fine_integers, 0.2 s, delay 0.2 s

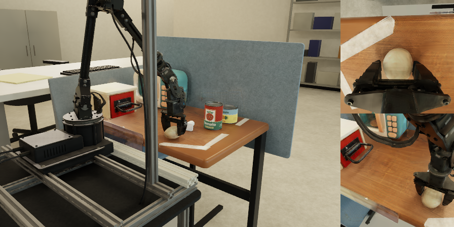R 234 -106 22, 2 -2 -100, 0 100 -2, 48. Camera -376 -651 321, 71 65 -29, 68 -74 0
23447,-10588,2214,29,31171,-314,4797

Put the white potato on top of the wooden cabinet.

23114,-10457,1714,20,31339,-159,3259
